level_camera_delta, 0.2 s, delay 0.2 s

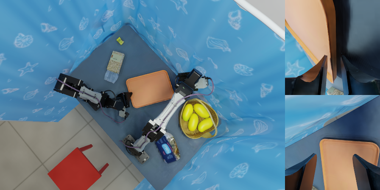R 242 1175 268, 30 86 42, 17 38 -91, 60. L -88 1336 204, 72 67 20, -65 74 -16, 22. Camera 1356, 0 99 15, 100 0 0

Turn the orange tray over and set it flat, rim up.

R500500500500500500501 L503499500500497497499
